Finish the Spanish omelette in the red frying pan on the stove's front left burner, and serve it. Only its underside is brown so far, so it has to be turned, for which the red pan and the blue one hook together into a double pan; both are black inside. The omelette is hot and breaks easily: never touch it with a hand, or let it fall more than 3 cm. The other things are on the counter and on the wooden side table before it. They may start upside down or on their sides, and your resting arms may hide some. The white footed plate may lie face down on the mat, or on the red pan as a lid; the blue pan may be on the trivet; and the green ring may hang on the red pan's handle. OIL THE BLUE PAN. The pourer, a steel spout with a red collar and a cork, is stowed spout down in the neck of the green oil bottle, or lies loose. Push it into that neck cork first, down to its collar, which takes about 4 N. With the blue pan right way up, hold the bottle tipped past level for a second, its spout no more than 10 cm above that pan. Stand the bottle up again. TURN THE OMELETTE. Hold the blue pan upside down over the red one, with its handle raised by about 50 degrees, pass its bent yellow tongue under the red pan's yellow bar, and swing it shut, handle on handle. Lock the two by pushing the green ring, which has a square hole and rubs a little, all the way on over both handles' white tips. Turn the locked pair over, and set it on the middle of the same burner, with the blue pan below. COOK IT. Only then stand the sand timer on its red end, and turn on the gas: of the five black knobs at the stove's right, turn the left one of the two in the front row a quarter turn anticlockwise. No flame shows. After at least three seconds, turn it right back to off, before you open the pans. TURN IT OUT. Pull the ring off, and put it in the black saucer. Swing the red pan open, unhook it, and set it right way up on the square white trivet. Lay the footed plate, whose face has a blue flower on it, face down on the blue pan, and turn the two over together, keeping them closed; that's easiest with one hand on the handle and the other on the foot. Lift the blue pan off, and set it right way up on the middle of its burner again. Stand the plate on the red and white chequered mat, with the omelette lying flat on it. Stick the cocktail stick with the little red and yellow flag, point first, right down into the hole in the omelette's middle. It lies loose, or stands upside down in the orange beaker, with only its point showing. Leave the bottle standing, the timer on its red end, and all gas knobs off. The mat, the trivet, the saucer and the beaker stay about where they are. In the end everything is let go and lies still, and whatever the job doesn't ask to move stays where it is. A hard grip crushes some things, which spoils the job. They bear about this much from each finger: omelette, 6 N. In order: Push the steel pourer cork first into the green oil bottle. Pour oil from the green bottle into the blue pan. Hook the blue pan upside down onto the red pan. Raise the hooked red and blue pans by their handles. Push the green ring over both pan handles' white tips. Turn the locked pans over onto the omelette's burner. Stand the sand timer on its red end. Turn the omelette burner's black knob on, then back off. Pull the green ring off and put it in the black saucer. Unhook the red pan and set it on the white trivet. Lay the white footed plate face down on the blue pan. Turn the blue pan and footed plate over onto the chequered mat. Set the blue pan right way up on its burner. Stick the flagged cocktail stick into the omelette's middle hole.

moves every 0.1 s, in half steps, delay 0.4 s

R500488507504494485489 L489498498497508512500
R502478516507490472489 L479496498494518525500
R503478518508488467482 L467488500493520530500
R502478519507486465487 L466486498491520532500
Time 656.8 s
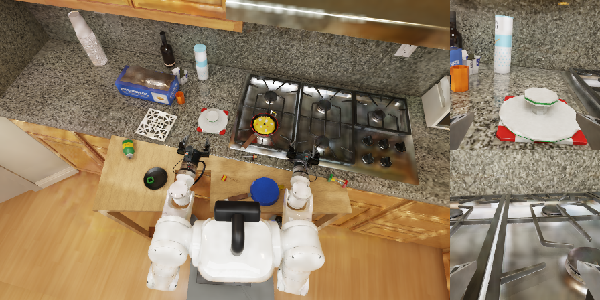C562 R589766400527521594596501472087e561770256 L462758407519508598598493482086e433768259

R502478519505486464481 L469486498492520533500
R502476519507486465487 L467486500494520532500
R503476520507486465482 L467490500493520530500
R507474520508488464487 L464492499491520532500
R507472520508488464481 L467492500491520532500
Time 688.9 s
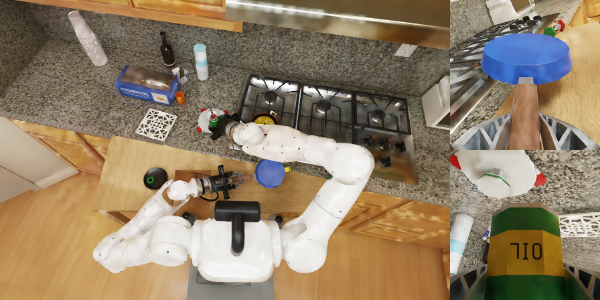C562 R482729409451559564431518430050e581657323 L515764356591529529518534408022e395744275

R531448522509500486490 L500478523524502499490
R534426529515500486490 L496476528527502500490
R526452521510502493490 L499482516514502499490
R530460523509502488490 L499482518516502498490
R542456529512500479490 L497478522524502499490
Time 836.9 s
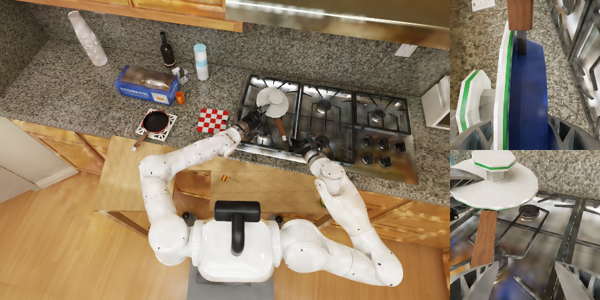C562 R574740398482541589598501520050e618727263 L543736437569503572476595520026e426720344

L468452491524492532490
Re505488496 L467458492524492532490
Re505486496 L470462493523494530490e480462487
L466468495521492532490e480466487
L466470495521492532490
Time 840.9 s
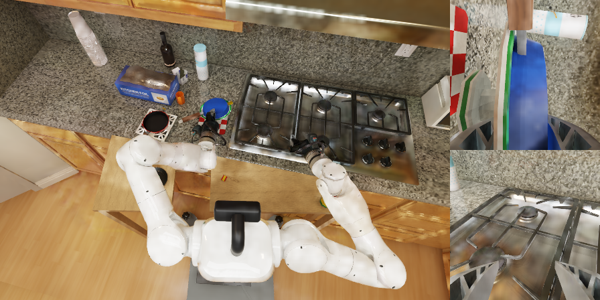C562 R573739397481541589598501520050e618725262 L480755439511517598494402518026e427680342

L494524505
L495514506505500504490
L495508506505500504490
L494504505
L496502505
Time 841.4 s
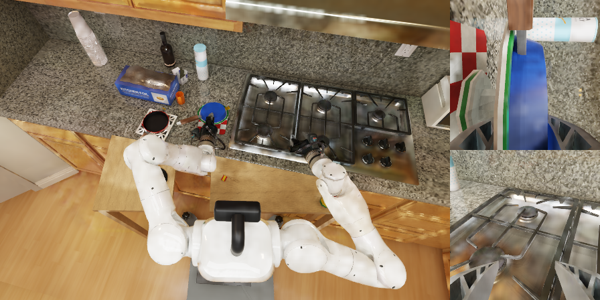C562 R573739397481541589598501520050e618725262 L478762439509518598500402518026e430684345

L496506505
L498508504
L498506504
L497504502
L496504501
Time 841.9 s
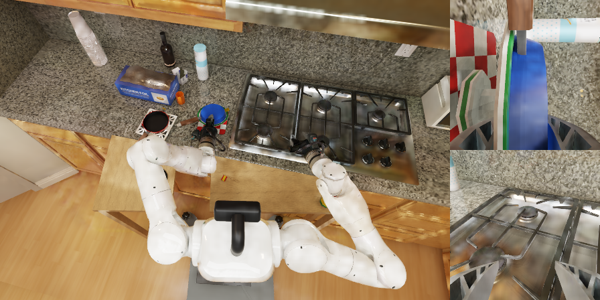C562 R573739397481541589598501520050e618725262 L478765440509517598501401517026e431687346

L497504500
L497504500
L497504500
L497504500
L497504500
L497504500
L497504500
L497502500
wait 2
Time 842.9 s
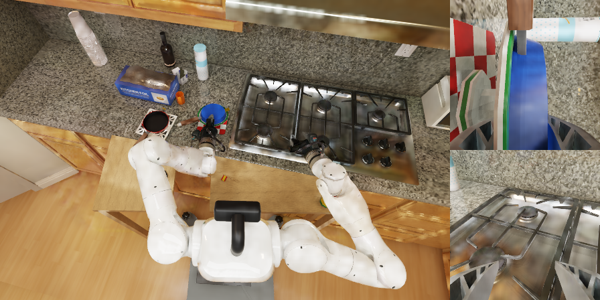C562 R573739397481541589598501520050e618725262 L478765440509515598502401515026e432689346

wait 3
L497502500500498500540
L497502500500498500540
L503496500500502500539
L507488502503502500519
L502490503503500500506
L504496502
L504498502
hold
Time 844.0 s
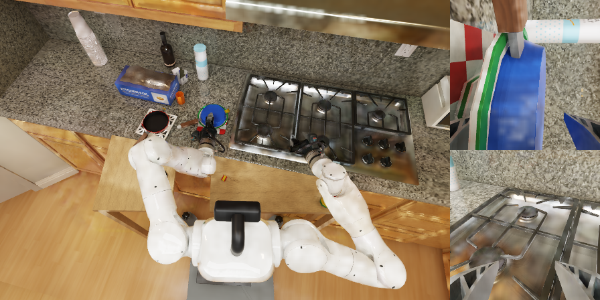C562 R573739397481541589598501520050e618725262 L477766440509516598502401516070e432689346

L498496471
L496490441
L498494454
L498496454
L493490440
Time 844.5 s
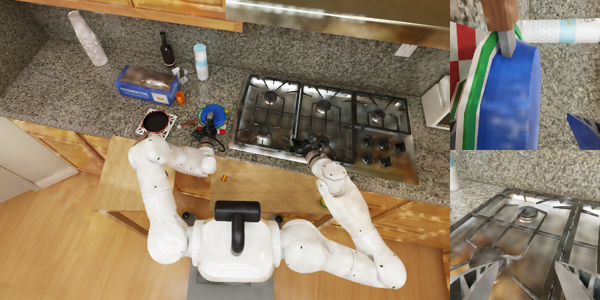C562 R573739397481541589598501520050e618725262 L477766438508515598502401515071e431688346

L497496455
L497474460e467490482
L492448449e453474470
L490458463491506484480
L479482486480512473480
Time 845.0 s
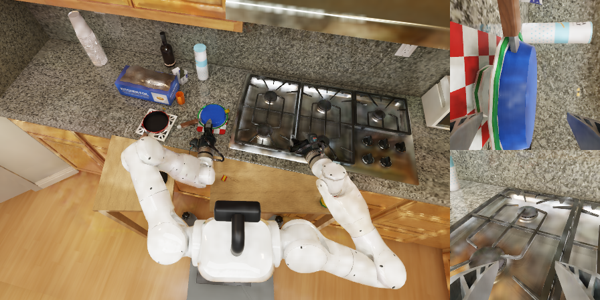C562 R573739397481541589598501520050e618725262 L477764425509516598502401516071e425685342

L462492503478512474487
L462496506479512476500
L460498510478512474500
L460498513478510474500
L458496514478508477500
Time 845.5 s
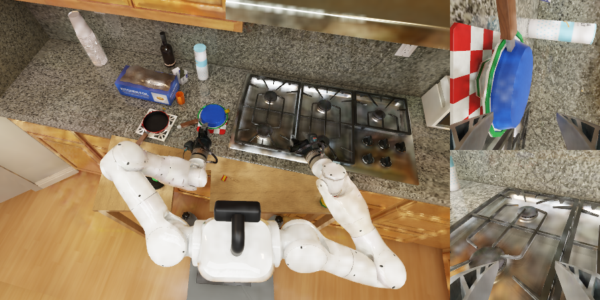C562 R573739397481541589598501520050e618725262 L472758419519526595489405528051e413677332

L460496513476508475500
L458494514476508475500
L456498515476506478500
L458496517474506479500
L458498517472506479500
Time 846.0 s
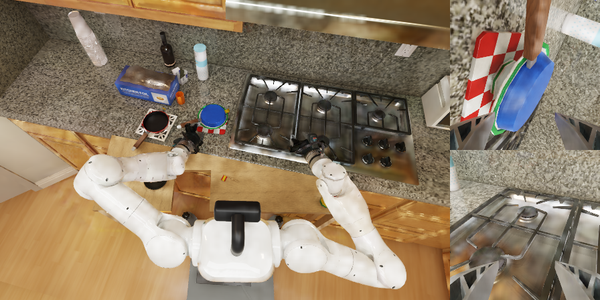C562 R573739397481541589598501520050e618725262 L465759420537540584472419551051e402672318

L456496518473504480500
L458496517471504482500
L459498515470504483500
L459498518471502484500
L460500517471502484500
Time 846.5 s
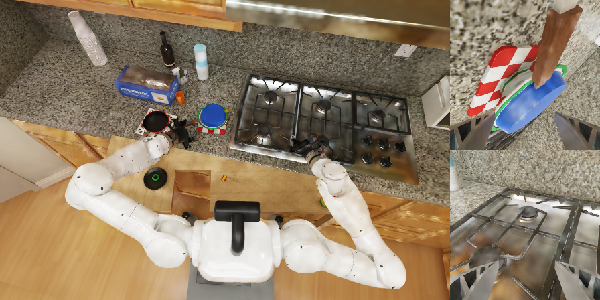C562 R573739397481541589598501520050e618725262 L456760422552551568461443572051e398673313

L461502514472504486500
L471500514482502493500
L475500514486500495500
L480500507482500493500
L477502510484500495500
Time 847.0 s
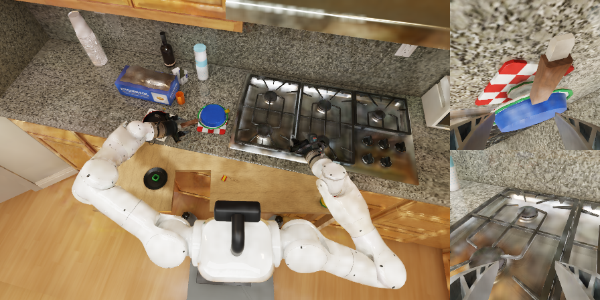C562 R573739397481541589598501520050e618725262 L448761423564559549458474587051e400678319

L482500509486500495500
L482502509486500495500
L482502509486500495500
L482502509486500495500
L485502506490500497500
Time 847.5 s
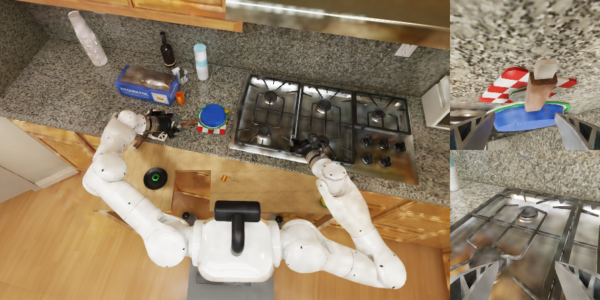C562 R573739397481541589598501520050e618725262 L443761425568562539458489590051e404683326

L489500506
L497498502
hold
hold
hold
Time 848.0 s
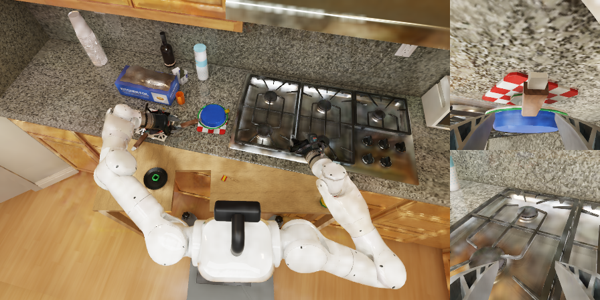C562 R573739397481541589598501520050e618725262 L440761426570563533458500591051e408688333

hold
L517510512501504502500
L528520521501508502500
L526524518500508500500
L514522515
L512518513501502502500
L514514509
L510512507500502500500
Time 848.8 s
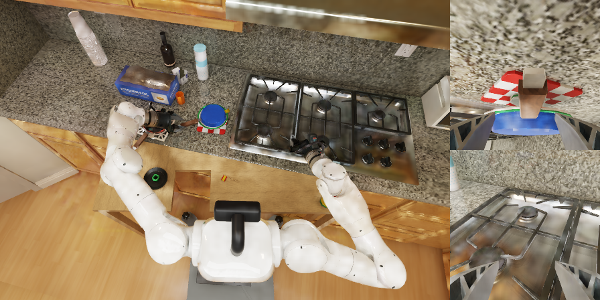C562 R573739397481541589598501520050e618725262 L445764429571563530462499593051e411692336

L506508505
L506508505
L508508504
L511512504
L510512503
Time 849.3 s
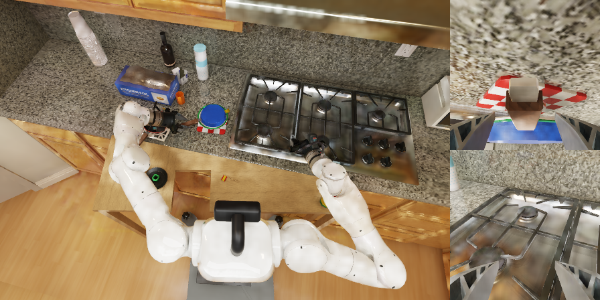C562 R573739397481541589598501520050e618725262 L448767431572564529464499593051e415696339

L506508501500502500460
L500502500500500500460
L498500501500500500463
L499500498500500500479
L498500501500500500479
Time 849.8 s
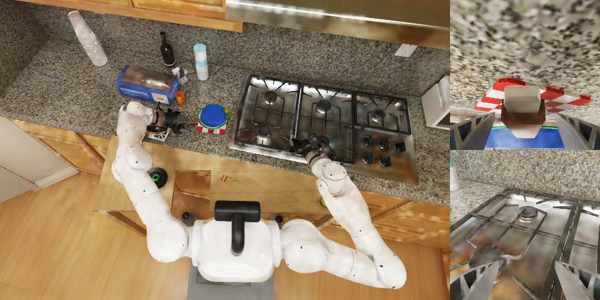C562 R573739397481541589598501520050e618725262 L450769432572564528464499593037e416697340

L499500498500500500479
hold
hold
hold
hold
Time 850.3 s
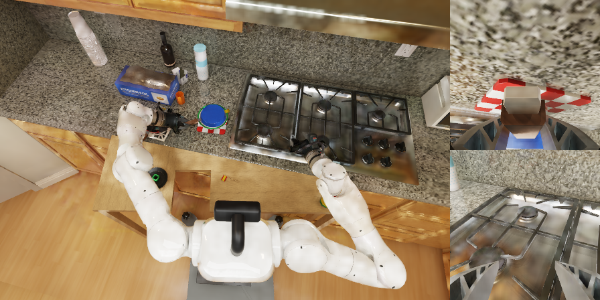C562 R573739397481541589598501520050e618725262 L450769432572564529464499593022e416698341

R497500502504494489500 L498478501
R494500505509488478500 L498456501
R492500503510488477500 L504436502
R492500503510488480500 L508430497499498498490
R492500503508490484500 L508440497
R495500504508490481500 L534464492490490487490
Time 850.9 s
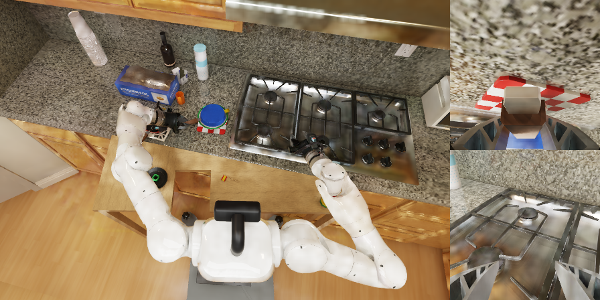C562 R573739398481540590597492524050e618724262 L450765432572564529464499593022e415695340

R495500504510488477500 L561482485482482479490
R497502502506494485500 L551492485486490485490
R498502504505494484500 L555490484487490482490
R494500505510488477500 L563488488482482479490
R494500502506492485500 L551492485486490485490
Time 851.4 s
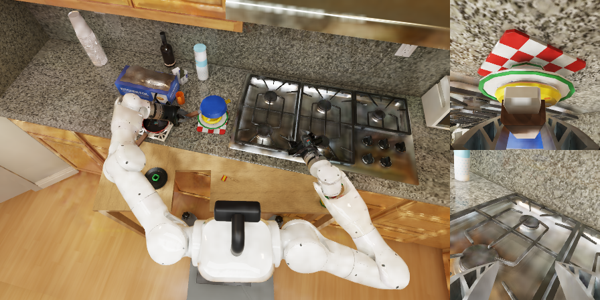C562 R571739399478535591590472532050e619722261 L455753431574560531456508589022e413687336

R500504503505492486500 L554490485488490484490
R496500505509488478500 L562488486483482478490
R500502503506494485500 L552492483486492485490
R497500502506494485500 L552492483485492484490
R494498505510488477500 L563486488482484476490
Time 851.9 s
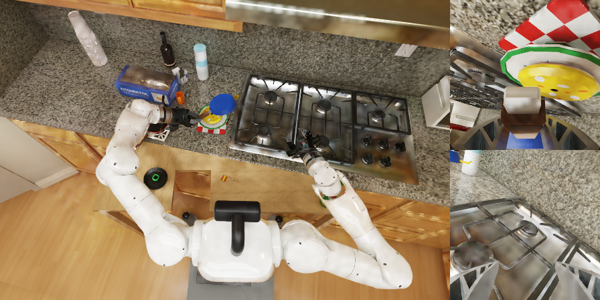C562 R570739400476532592582456536050e620719261 L467751429578553534448525581022e409684332

R495500504505492484500 L550492483488492484490
R501502504505494484500 L551492482485492484490
R496500505510488477500 L563486488480486477490
R497502502506492485500 L552494483486494485490
R500502503506494485500 L550498483485494484490e490518497
